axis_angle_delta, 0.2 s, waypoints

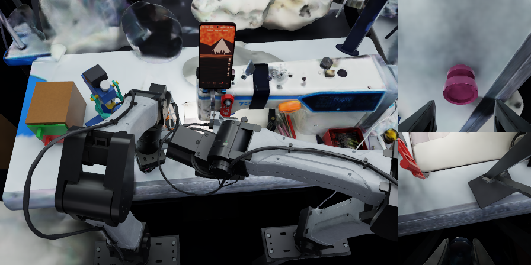R 169 -3 158, 39 -6 -92, -17 -99 0, 20. L 232 187 50, -9 22 -97, -94 -34 1, 49. Camera -105 65 826, 47 -4 -88, -8 -100 0

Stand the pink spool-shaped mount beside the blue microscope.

right position: 0.0 0.0 0.0; rotation: 0.14 -0.98 -0.13 0.1; gripper: 1.7
left position: -0.3 -0.2 4.1; rotation: -0.91 -0.42 0.04 12.5; gripper: 4.5
